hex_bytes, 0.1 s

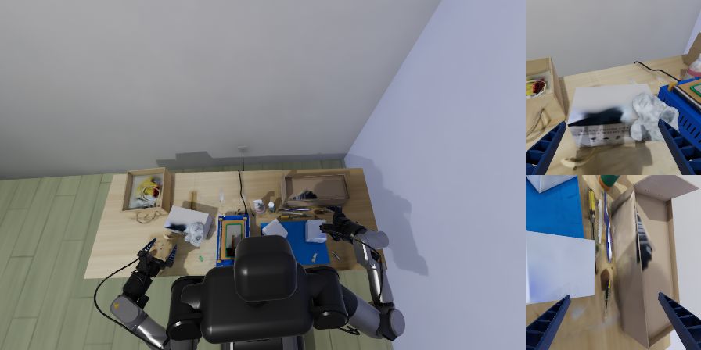R 319 1122 310, -33 79 53, 3 -55 84, 101. L -458 1091 184, 29 27 92, 96 -1 -29, 101. Camera 1299, -1 90 44, 100 1 0

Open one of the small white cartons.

8507B48288C07E4606000800800800800800800000
